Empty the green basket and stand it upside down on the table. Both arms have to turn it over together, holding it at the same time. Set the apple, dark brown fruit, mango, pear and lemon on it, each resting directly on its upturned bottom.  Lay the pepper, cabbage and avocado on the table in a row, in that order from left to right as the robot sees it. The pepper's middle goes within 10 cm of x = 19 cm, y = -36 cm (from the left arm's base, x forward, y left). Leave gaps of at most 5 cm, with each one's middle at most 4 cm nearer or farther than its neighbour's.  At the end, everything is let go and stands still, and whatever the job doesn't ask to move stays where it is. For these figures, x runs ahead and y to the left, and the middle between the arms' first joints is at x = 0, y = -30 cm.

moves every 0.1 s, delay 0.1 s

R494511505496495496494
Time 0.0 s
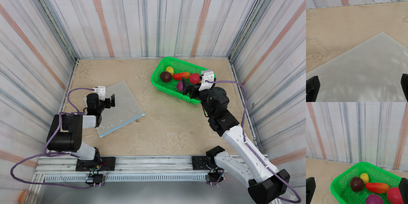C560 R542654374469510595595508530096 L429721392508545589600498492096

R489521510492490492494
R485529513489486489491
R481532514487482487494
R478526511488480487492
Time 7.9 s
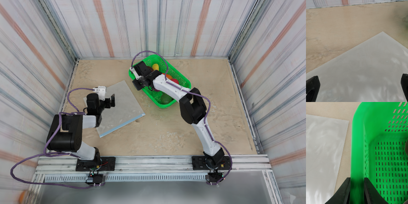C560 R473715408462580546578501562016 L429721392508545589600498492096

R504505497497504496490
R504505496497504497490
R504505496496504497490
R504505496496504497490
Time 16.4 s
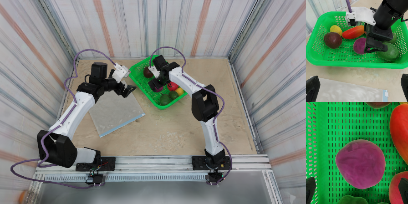C560 R505720405480594529580499560095 L471679382563556553566498425096

R493532516506499500500
R494528514505499500500
R495523513505499500500
R496512510505500500500
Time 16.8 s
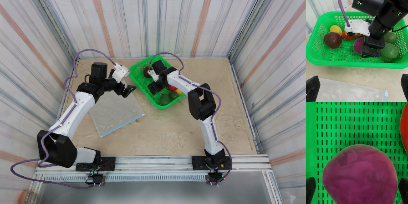C560 R504731407480594529580498561095 L471679382563556553566498425096

R497503509505500501500
R498500508505500500500
R499500506504500500500
R500501505503500499495
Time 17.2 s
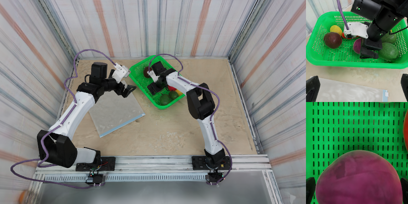C560 R503731409479593531580498561095 L471679382563556553566498425096

R500501504503500499495
R500501504503500499492
R500502503502500499492
R500501502502499500492
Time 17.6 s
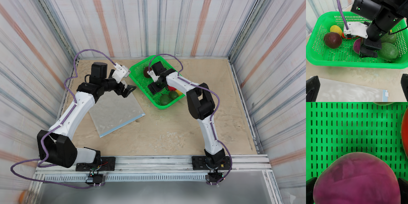C560 R503731409480592533580496560085 L471679382563556553566498425096

R500500502501499500492
R500500500500500500492
R499498500500500500492
R499498501500500500492
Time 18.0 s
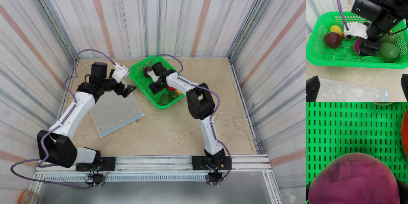C560 R504732410480592533579496561076 L471679382563556553566498425096

R500498501500500500492
R500498501500500500495
R499498501500500500495
R501484498500500500506
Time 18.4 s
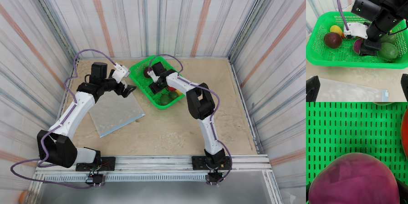C560 R504732410480592533579496561076 L471679382563556553566498425096

R502469495
R504457493
R505445492
R505435492
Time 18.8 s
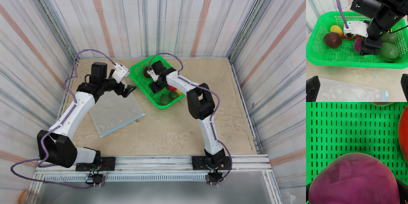C560 R504728409481593531579496561076 L471679382563557553566498425096

R505428491
R505424491503500502500
R507424489
R508428487
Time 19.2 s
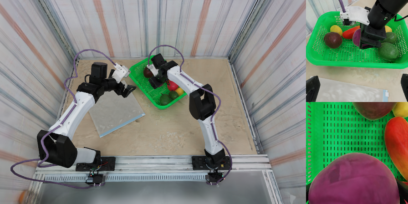C560 R504713410480592533579496561076 L471679382563557553566498425096

R511436475500502501500
R514443463500504500500
R516451458499505500500
R514461451500507500500
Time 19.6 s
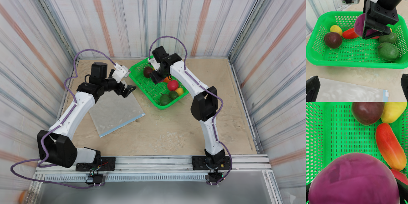C560 R506700405481592534580495559076 L471679382563557553566498425096

R512473447500508501500
R513483446500510501500
R511484451502511502500
R510482456504512504500
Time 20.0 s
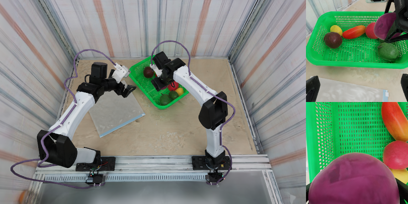C560 R510698388486594530583494555076 L471679382563557553566498425096

R509481459505512505500
R509481459506512505500
R509482458506512505500
R510485458505512505500
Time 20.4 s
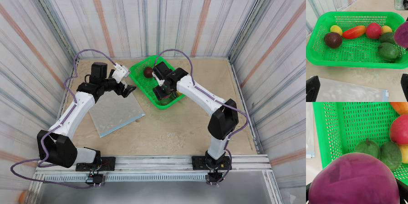C560 R512697374489594532588494548076 L471679382563557553566498425096

R511486458505512504500 L512505505496496499500
R512488458505513504500 L525510510492493499500
R513489458504513504500 L534513515490491498500
R515490456504513504500 L536509520490488497500
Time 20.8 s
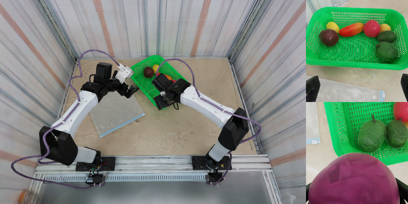C560 R514697362490593534590494542076 L476683383562560551567494426096

R517491456503514503500 L533504522491485497500
R520493454502514502500 L533502523492484497500
R522499454501514501500 L533503522491483497500
R524506454501514500500 L533506522490483497500
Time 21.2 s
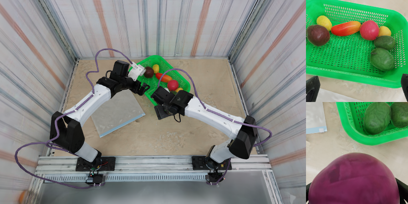C560 R514696347490592537594496534076 L490688388557566549574484435096

R525509457501514499500 L531508521489483497500
R522519468501514499500 L531511519488484498500
R521528479502513500500 L531514517486484499500
R518533487502512500500 L530515514486484499500
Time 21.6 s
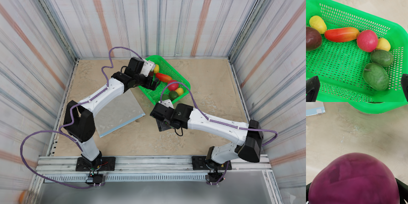C560 R518704335497593536596493526076 L503690396553569549581477446096

R511534494503510503500 L529518512485484500500
R503532499504508505500 L527519511485485500500
R501531502505507505500 L525519510485486501500
R499521502504505505500 L515516505488488501500
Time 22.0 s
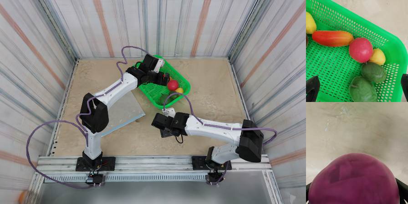C560 R522717333500593536598492520076 L516694401549573547586469459096

R498511503504504504500 L511516502488489502500
R499503502504503503500 L508514501489490502500
R502500501503502502500 L510512503491492502500
R505501500 L508515500491493503500
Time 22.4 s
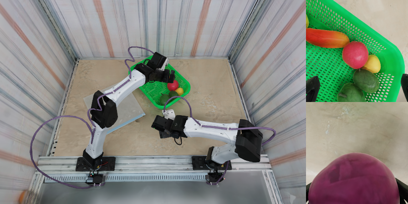C560 R520719334497593538598495518076 L521696404547576546588465467096

R506501499 L505515498491494504500
R507501499 L504514498492494504500
R506499499 L502513498493495504500
R504498499 L501513497493495503500
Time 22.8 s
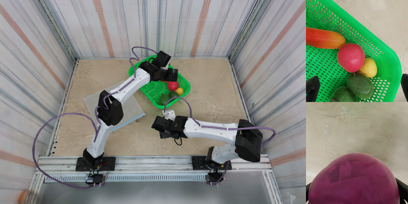C560 R521720334498592538598495517076 L525697405545578544589464473096

R502496500 L502513498493496503500
R501496500 L501513498494496503500
R501497500 L500512497495497504500
L497512494495498504500
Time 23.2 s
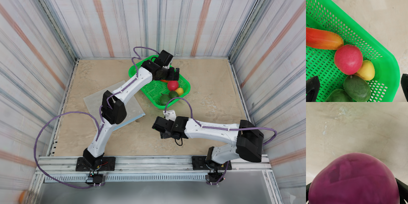C560 R521719334498592539599495516076 L527698407544579543590463477096

L497510494496498504500
L496509495497498504500
L496508496497498503500
L497508496497498503500
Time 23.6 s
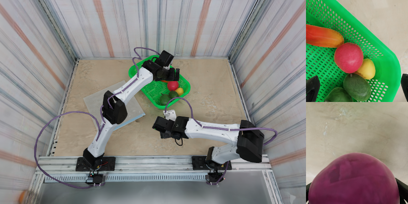C560 R521719334498592540599496516076 L527699406543580542590463477096

L497507497498499503500
L498505498
L498503499
hold
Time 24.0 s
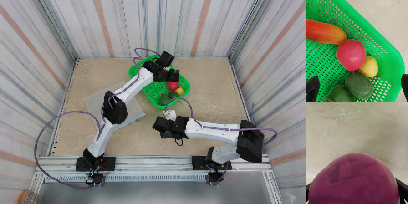C560 R521719334498592540599496516076 L526701405540582541591465479096

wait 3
R500507500 L503513504
R500514500 L506528507502501499500
R500519500 L507538509503502499500
R497522501 L509546511503502499500
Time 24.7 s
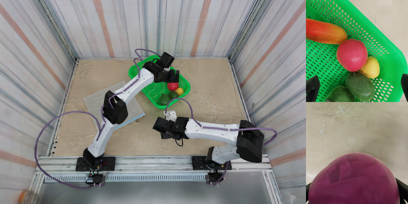C560 R523722333499592539598494516076 L526708405539583540592466480096

R494524502 L513540515506503497500
R494523502 L515532518507503496500
R494520502 L516536518506503497500
R494515502 L517539519505502498500
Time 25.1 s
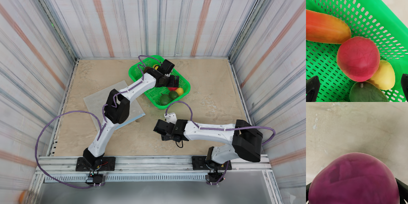C560 R523727333499592539598495516076 L529719408541581541591465479096

R494511502 L514532516504502498500
R496512501 L512521514504502498500
R497513501 L512505514505502497500
R498513500 L510498511505502497500
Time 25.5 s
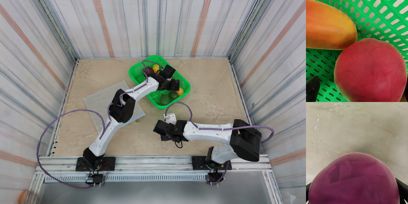C560 R522729334497592540599496516076 L531730411540582541592466479096

R498512500 L508499508504502498500
R498510500 L506499505503502498500
R498510500 L507498505503502498500
R498509500499500499521 L506497505504502498495
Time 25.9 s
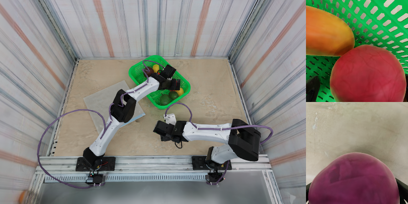C560 R522730334497592540599496516076 L532731412540581542591466479096

R498509500499500499521 L506497504503502498495
R499508500499500499513 L505497504503502498492
R499509500 L505497504503502498492
R500507500 L505498503503502499492
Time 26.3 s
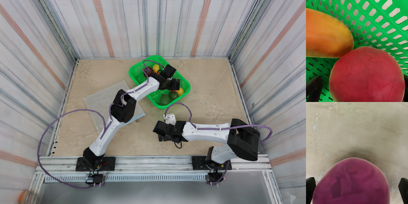C560 R521731334497592540599496516096 L532730413541581543591465478086

R499504500 L504499502502502499492
L503500501501502500492
L502501500500501500492
L501501499500501500492
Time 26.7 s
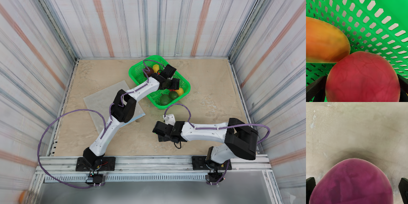C560 R521732334498592539599496516096 L533730414542579544591465476075

L500500499500500500492
L500500499499500500492
L500500499499500500492
L500500499499500500495
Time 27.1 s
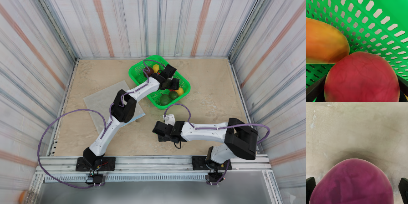C560 R521732334498592539599495516096 L533730414542579544591465475072

L500500499499500500495
R500498499 L495487494499500500506
R500497499 L490474488
R500495499 L484461483
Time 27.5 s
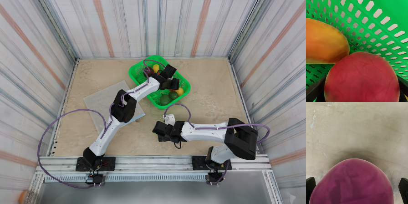C560 R521732334498592539599495516096 L533730414542579544591465476072

R500495500 L485462484
R499493500 L486448486501500499500
R499491500 L488439488502500498500
R499489500 L486434485502500498500
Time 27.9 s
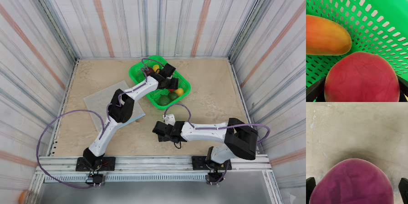C560 R521732334498592539599495516096 L531723411542580543591466476072

R499489500 L487445487
R498488500 L488442488502500498500
R497486500 L488440488502500498500
R498485500 L487434487502500498500
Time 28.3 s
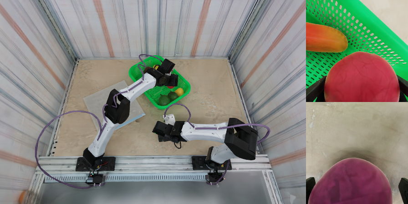C560 R521732334498592539599495516096 L529714409542580544591465476072

R498486500 L489437490503500497500
R498485500 L485435482504499496500
R498484500 L479437474504499497500
R497482501 L475441468503499497500
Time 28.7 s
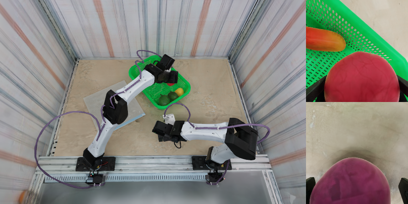C560 R521731334499592539598494516096 L528704407543579545590465475072

R498482500 L472453462502498498500
R498482500 L470469458
R498482500 L469481456500497499500
R498484500 L479482472502496497500
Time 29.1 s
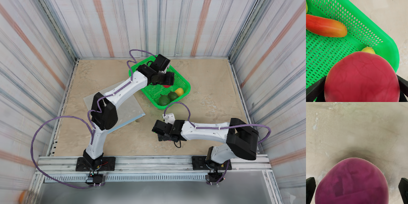C560 R521729334499592539598494516096 L520695395543579543590465474072

R499483500 L480478476504495496500
R499483500 L478478475505495495500
R498482500 L471481466505495496500
R498483500 L478477475505495496500
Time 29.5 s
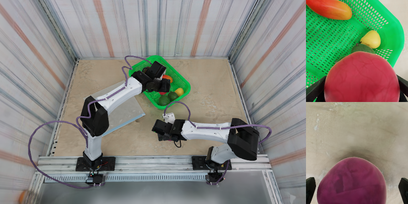C560 R521728334499592539598494516096 L513697383541581541591466476072

R498483500 L479475477506495495500
R499483500 L477480475505494496500
R498482500 L469488465503494498500
R499483500 L476485474504494497500
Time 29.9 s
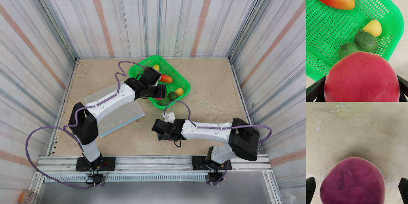C560 R521726334499592539598494516096 L507696374541581542591466477072

R499483500 L476484475504494496500
R499483500 L474487474504494497500
R499482500 L468492466503494498500
R499483500 L475489474503495498500
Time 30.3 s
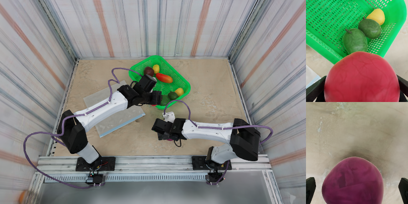C560 R521725334499592539598494516096 L502695365541580543591465478072

R499470499502498502500 L474489474503494497500
R498458498503496501500 L471493472503493498500
R498446498503494501500 L465499463501493500500
R501457497503495500500 L472495473502494499500
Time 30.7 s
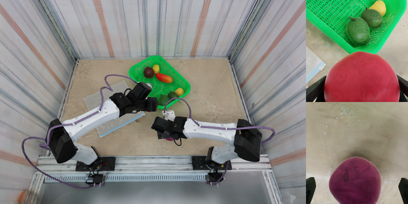C560 R519717334496592540598497518096 L496694356542579545591464478072

R507464505504492498500 L471496473501494500500
R511468513505489496500 L467501470500493501500
R509463522506487497500 L461506461499493502500
R506466520506490499500 L466504471499494502500
